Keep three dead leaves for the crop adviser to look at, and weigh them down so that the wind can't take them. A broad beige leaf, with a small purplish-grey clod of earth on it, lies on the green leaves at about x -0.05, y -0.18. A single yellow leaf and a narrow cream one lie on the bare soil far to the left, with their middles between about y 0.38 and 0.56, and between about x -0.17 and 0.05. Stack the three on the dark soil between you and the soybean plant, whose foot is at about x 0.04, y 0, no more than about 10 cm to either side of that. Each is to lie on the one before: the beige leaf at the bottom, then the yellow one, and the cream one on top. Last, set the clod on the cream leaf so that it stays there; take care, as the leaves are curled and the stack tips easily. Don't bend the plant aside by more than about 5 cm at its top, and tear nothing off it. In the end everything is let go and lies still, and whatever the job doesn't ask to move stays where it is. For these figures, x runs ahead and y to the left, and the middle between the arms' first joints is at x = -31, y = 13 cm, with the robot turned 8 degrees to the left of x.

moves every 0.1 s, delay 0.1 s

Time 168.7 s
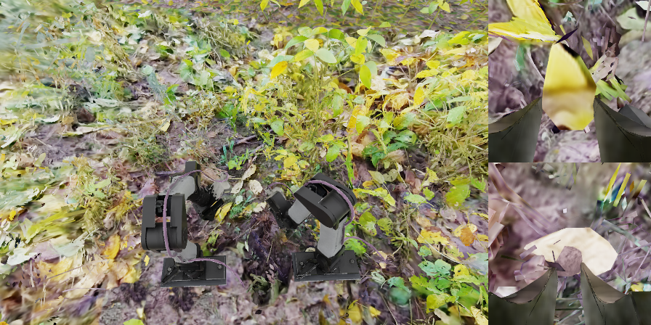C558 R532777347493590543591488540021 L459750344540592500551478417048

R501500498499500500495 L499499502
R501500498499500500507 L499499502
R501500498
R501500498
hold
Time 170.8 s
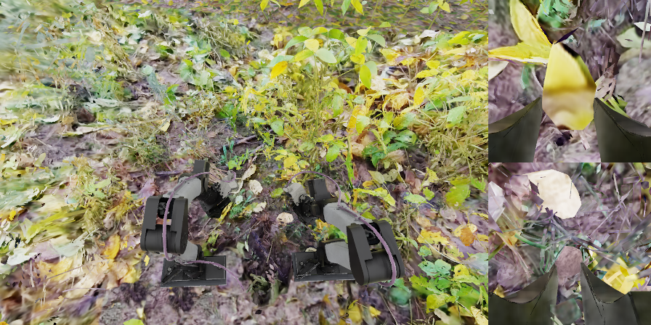C558 R549758341466590528571505571020 L468750347541591506548484414048

R510481509511478507500 L526509485497496501500
R510476519514482507500 L525510486497494501500
R516474517512488506500 L528511487499495502500
R525473516512491505500 L536511486499496502500
R518478518512491503500 L524510486497495502500
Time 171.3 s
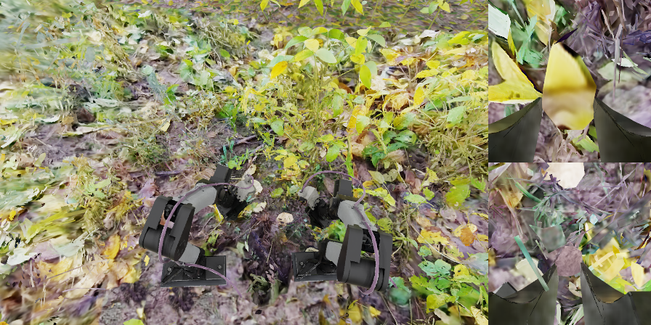C558 R558753337455586524560509579020 L484751345544589509547486413047

R520479518511494502500 L522513487497494503500
R524479514509498503500 L525516488498494503500
R530477513509501502500 L532517486498496504500
R523481515509499501500 L520516487497495504500
R524481515509499501500 L521514491498495504500
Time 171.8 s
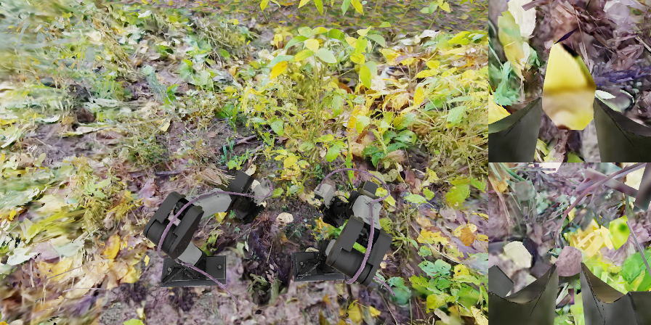C558 R568747338453583530562506578020 L498753342545589511546487412047

R528481512507501502500 L528511497501495503500
R534479512507503501500 L536511496502496503500
R526482513507501500500 L526509499502495503500
R527482512507501500500 L525509500502495503500
R529481510506503501500 L529510500503495502500
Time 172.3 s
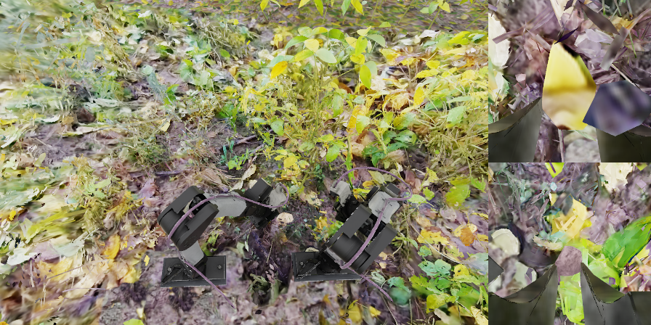C558 R579741338454581535566505575020 L511756339544589512547488413047

R536480511507504501500 L538510499504496502500
R528484511506502500500 L526509499503496502500
R522487511506501500500 L524509501503496502500
R517488510505501500500 L523509502503496503500
R518489509505502500500 L525509501503497502500
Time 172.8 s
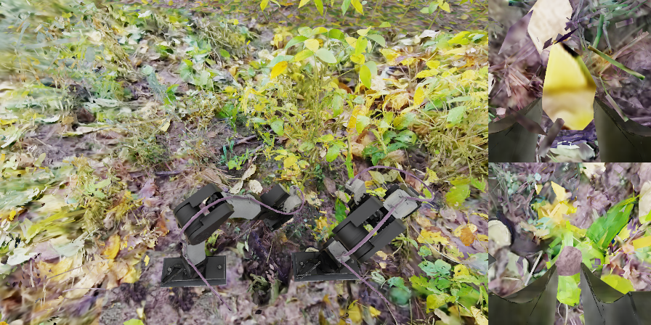C558 R588737338455580540570505571020 L523757338545588515548490413047

R516490509504502500500 L521508500503497502500
R514491509504501501500 L515508501503497502500
R510492509503500501500 L510508501503497502500
R508494509503500500500 L508507502503497502500
R506495508503500500500 L507507501502497502500
